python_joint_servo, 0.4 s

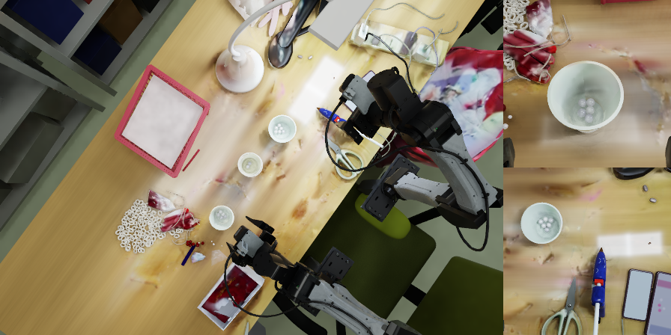R joints -12 76 98 -84 -6 -11, 273 -221 315, 46 1 -89, 1 -100 0, 98. L joints 6 57 24 -4 5 5, 309 199 127, 81 0 -59, -1 -100 -1, 89. Camera 362 69 1254, 3 -4 -100, -81 -58 0
right.servo_j([-0.208, 1.332, 1.706, -1.470, -0.106, -0.193])
right.gripper.move(0.098)
left.servo_j([0.113, 0.990, 0.424, -0.064, 0.092, 0.081])
left.gripper.move(0.089)

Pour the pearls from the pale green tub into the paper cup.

left.servo_j([0.101, 1.044, 0.336, 0.102, 0.081, 0.062])
left.gripper.move(0.088)
